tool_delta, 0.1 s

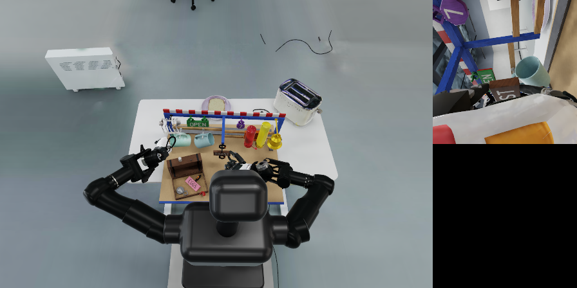R 72 1107 592, -41 -2 91, -13 99 -4, 38, tips -45 115 189, -51 179 199, -51 123 149, -71 125 142, -93 128 136. L -299 1089 569, -50 86 -12, 37 34 86, 59, tips -1 124 173, 2 204 183, 17 140 131, 32 150 122, 53 158 115. Camera 1299, 0 86 51, 100 0 0

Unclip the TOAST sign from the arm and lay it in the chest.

R501499503506499498462t500500500i500500500 L500500500500500500505t500500500i500499500l500500500
